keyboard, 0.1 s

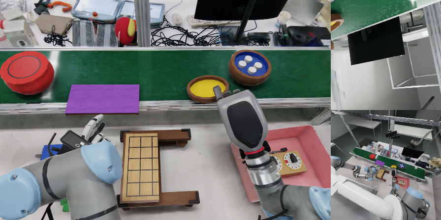R 203 563 409, -39 55 74, -26 -84 48, 26, tips -36 109 200, -34 151 201, -24 122 123, -45 121 109, -64 116 91. L -179 612 331, -3 0 100, 0 100 0, 39, tips 40 103 198, 36 157 200, 26 121 120, 47 120 105, 66 113 87. Camera 623, 4 85 53, 100 -5 0

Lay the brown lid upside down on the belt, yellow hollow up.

R> f1 z9 L> z9
